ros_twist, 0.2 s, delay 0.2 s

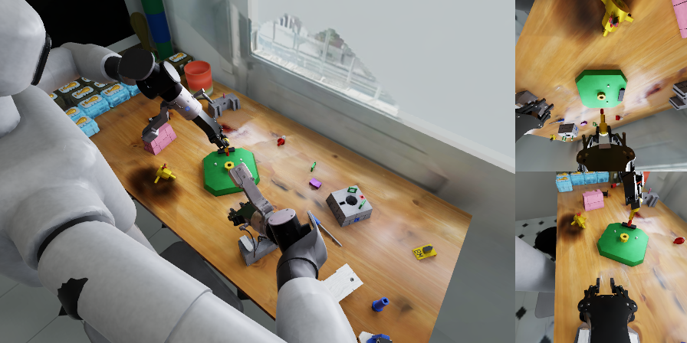R 301 -135 66, 13 75 -65, 98 -17 -1, 26. L 402 25 156, 41 -29 -87, 57 82 -1, 20. Camera 49 -447 735, 45 43 -78, 69 -73 0

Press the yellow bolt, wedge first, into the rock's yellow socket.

right_twist: {linear: {x: -0.005, y: 0.001, z: -0.004}, angular: {x: 0.00, y: 0.00, z: -0.01}}
right_gripper: {position: 0.027}
left_twist: {linear: {x: 0.004, y: 0.006, z: -0.042}, angular: {x: 0.01, y: -0.01, z: 0.00}}
left_gripper: {position: 0.000}
